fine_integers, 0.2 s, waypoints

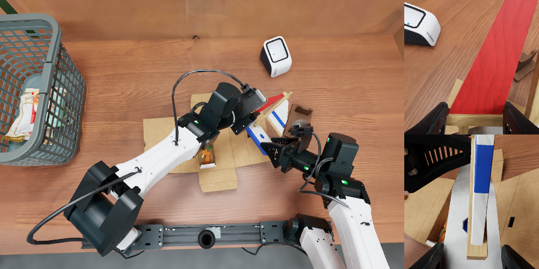R 249 -170 145, 59 67 -46, 43 -74 -52, 44. L 348 -123 172, 44 -72 -53, -86 -51 -2, 41. Camera 60 30 793, 33 -1 -95, -3 -100 0
24893,-17042,14516,-21963,-2408,-9953,4426,34832,-12305,17182,20814,-12054,11693,4122

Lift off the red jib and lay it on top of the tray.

24907,-17069,14496,-21963,-2408,-9953,0,34914,-12397,17460,20745,-12085,11593,3720
